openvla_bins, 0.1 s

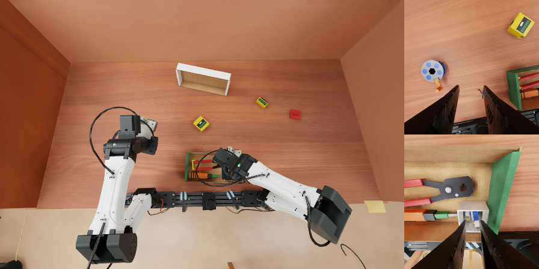R 131 178 806, 0 30 95, 100 4 -1, 24. L -215 34 753, 8 -3 100, 97 23 -7, 41. Camera 878, 0 -30 -95

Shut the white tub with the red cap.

127 125 121 128 127 130 69 128 128 128 128 128 128 110
